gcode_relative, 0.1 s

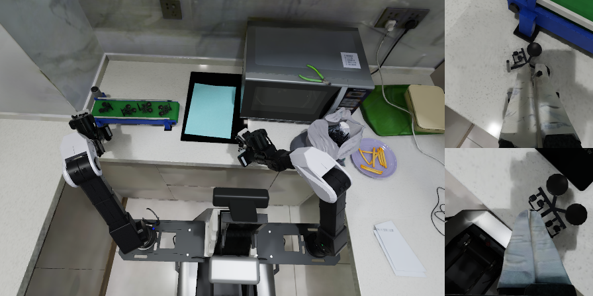R 339 -36 84, 49 41 -77, 64 -77 -1, 4. L 406 570 102, 68 36 -64, 47 -88 0, 4. Camera -105 49 970, 46 0 -89, 3 -100 2

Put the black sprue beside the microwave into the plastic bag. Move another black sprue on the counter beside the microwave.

T1 G91 G1 X1.0 Y-3.7 Z2.5 A0.0 B-0.3 C-0.5 S0.0
T2 G91 G1 X0.5 Y-6.5 Z0.5 A0.2 B-0.1 C-1.0 S0.0
